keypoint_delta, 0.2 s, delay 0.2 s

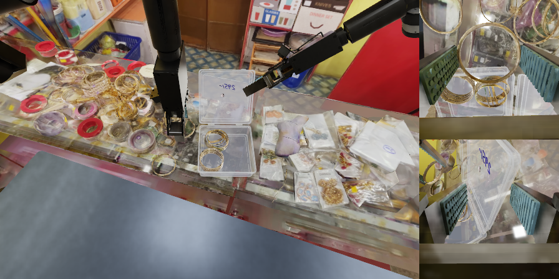R 115 372 407, -75 66 1, 39 43 82, 47. L -68 412 304, -1 100 0, 3 0 100, 64. Base. Head 19 57. Camera 497, 1 84 54, 100 -1 0

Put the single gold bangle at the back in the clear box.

R500500500498498497502502504 L531500499499500496501500505 B500500500
